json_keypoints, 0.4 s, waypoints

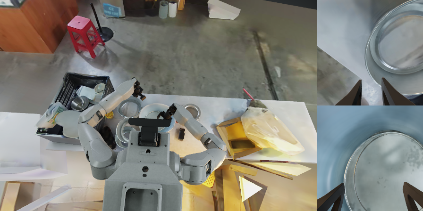R 454 -53 82, -26 45 -85, 54 80 26, 78. L 660 171 170, 6 0 -100, -71 71 -4, 25. Camera -128 -48 1467, 47 2 -88, 5 -100 1
{"right": {"points": [485.1, -107.3, 184.8, 427.6, -92.4, 69.6, 480.0, -13.9, 95.1]}, "left": {"points": [653.2, 171.1, 289.5, 644.0, 187.4, 168.8, 675.9, 155.4, 170.5]}}

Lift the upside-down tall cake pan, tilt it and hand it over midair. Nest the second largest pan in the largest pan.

{"right": {"points": [478.6, -121.5, 277.7, 439.3, -80.4, 166.7, 473.9, -28.6, 194.6]}, "left": {"points": [648.1, 176.0, 296.0, 638.8, 192.3, 175.3, 671.6, 160.1, 177.2]}}
